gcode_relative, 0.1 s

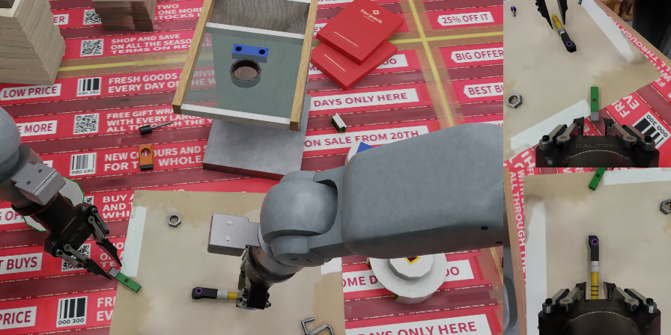R 390 12 12, 5 24 -97, 98 -21 0, 26. L 456 210 11, -31 -39 -87, -79 61 1, 26. Camera 126 24 840, 51 -6 -86, -11 -99 0

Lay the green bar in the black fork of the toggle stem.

T1 G91 G1 X0.0 Y0.0 Z0.0 A0.0 B0.0 C0.0 S25.2
T2 G91 G1 X0.1 Y-0.1 Z0.3 A0.0 B0.0 C0.0 S25.5
